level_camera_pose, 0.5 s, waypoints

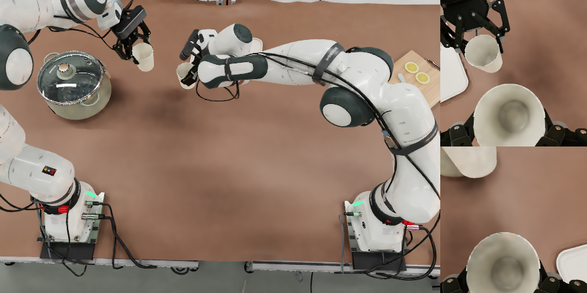R -110 1059 779, -55 82 17, 35 4 94, 76. L -259 966 792, 39 90 -20, -54 5 -84, 77. Camera 1180, 1 91 41, 100 -2 0
R472765445445582517535504594076 L435741448539590480446505416077

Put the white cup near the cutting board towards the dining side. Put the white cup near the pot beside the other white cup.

R455769446449581528549501587036 L429759464539590479450501413036
